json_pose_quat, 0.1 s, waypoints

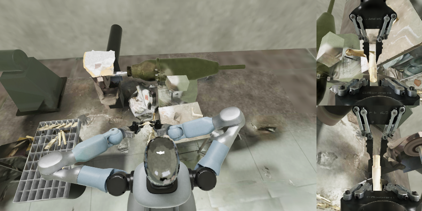R 459 63 192, 57 58 -58, 71 0 70, 17. L 449 108 201, 58 -56 -59, -71 2 -71, 17. Camera -150 13 1352, 55 -2 -83, -5 -100 -1
{"right": {"position": [0.459, 0.063, 0.192], "rotation": [0.058, 0.542, 0.706, 0.453], "gripper": 0.017}, "left": {"position": [0.449, 0.108, 0.201], "rotation": [0.068, -0.538, 0.712, -0.446], "gripper": 0.017}}

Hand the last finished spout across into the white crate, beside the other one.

{"right": {"position": [0.458, 0.063, 0.192], "gripper": 0.042}, "left": {"position": [0.450, 0.108, 0.201], "rotation": [0.069, -0.537, 0.713, -0.447], "gripper": 0.000}}
